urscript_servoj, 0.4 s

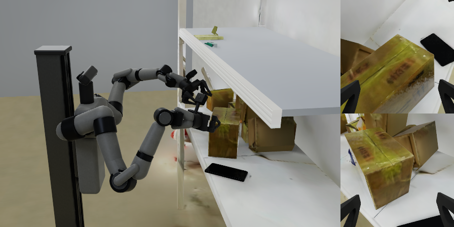R joints -22 25 12 -141 35 75 -36, 553 -91 214, 62 72 -31, 76 -65 2, 90. L joints 39 116 91 -121 104 31 -17, 539 133 240, 69 -62 -37, -72 -64 -27, 89. Torso joints 365. Base. Camera 427 -1640 814, -2 94 -34, 100 2 0
servoj([-0.3790, 0.4399, 0.2170, -2.4577, 0.6131, 1.3121, -0.6281]) # right
rq_move(1) # right
servoj([0.6866, 2.0281, 1.5950, -2.1203, 1.8100, 0.5477, -0.2921]) # left
rq_move(2) # left
set_torso([0.365])
set_base([0.000, 0.000, 0.0000])

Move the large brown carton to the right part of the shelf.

servoj([-0.3901, 0.4387, 0.2029, -2.4517, 0.6623, 1.3103, -0.5744]) # right
rq_move(2) # right
servoj([0.6866, 1.9979, 1.6010, -2.1288, 1.8092, 0.5656, -0.2973]) # left
